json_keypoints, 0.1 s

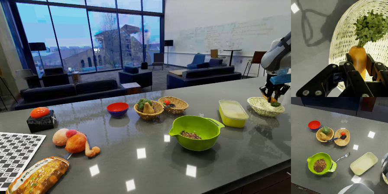R 478 -366 85, -1 -20 -98, 54 83 -18, 28. Camera 3 588 416, 89 -31 -35, -34 -94 -4
{"arm": {"points": [479.5, -342.2, 202.5, 465.2, -386.1, 89.2, 490.7, -346.8, 80.7]}}

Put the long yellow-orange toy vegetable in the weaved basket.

{"arm": {"points": [483.3, -343.8, 159.0, 477.1, -376.5, 43.3, 487.8, -360.0, 39.8]}}
